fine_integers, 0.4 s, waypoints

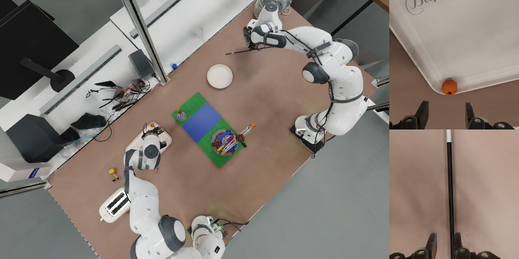R 708 -661 43, -2 -1 -100, 84 -54 -1, 21. L 723 327 101, 48 -12 -87, 25 97 0, 42. Camera 409 205 1181, 10 -9 -99, -68 -74 0
70845,-66124,4326,27526,15119,-279,2149,72336,32721,10056,3270,26105,-795,4234

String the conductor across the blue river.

71522,-66155,2493,27568,15229,-63,2145,72319,32734,10070,3271,26104,-792,4305
